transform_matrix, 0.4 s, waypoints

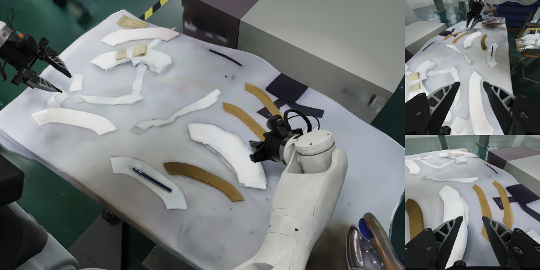R 561 -162 67, 28 66 -70, 92 -39 0, 45. L 368 337 151, 23 -69 -68, -95 -31 0, 50. Camera 43 -345 945, 43 31 -85, 58 -82 0
right matrix: 0.274 0.919 0.283 0.561 0.640 -0.394 0.659 -0.162 0.718 0.000 -0.696 0.067; gripper: 0.045
left matrix: 0.208 -0.951 0.228 0.368 -0.651 -0.309 -0.694 0.337 0.730 -0.004 -0.683 0.151; gripper: 0.050

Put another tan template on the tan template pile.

right matrix: 0.364 0.855 0.369 0.601 0.593 -0.518 0.616 -0.183 0.718 -0.006 -0.696 0.055
left matrix: 0.205 -0.953 0.225 0.368 -0.655 -0.304 -0.692 0.337 0.728 -0.005 -0.686 0.151
